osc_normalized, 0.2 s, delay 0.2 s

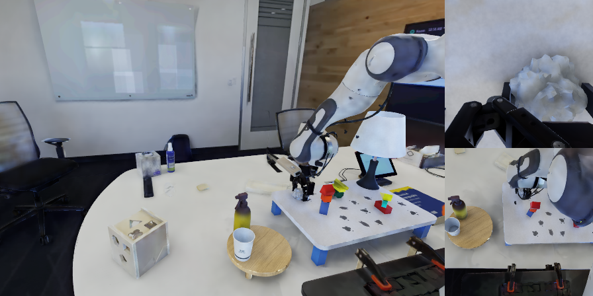R 622 -6 108, 0 -1 -100, 100 -1 0, 77. Camera -146 612 662, 90 -28 -34, -29 -96 3

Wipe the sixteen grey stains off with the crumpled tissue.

[0.000, -0.085, 0.012, 0.000, 0.005, -0.003, 0.16]
